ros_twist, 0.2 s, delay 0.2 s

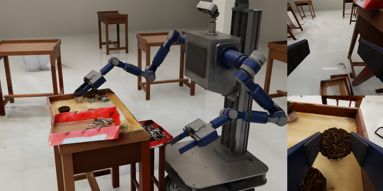R 694 -367 62, 83 14 -55, 18 -98 1, 48. L 386 408 28, 93 2 -37, 0 -100 -4, 86. Camera 984 1616 759, -32 -88 -34, -94 34 0

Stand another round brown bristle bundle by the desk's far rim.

right_twist: {linear: {x: 0.020, y: 0.027, z: 0.020}, angular: {x: 0.00, y: 0.01, z: -0.01}}
right_gripper: {position: 0.005}
left_twist: {linear: {x: 0.000, y: 0.000, z: 0.000}, angular: {x: 0.00, y: 0.00, z: 0.00}}
left_gripper: {position: 0.086}
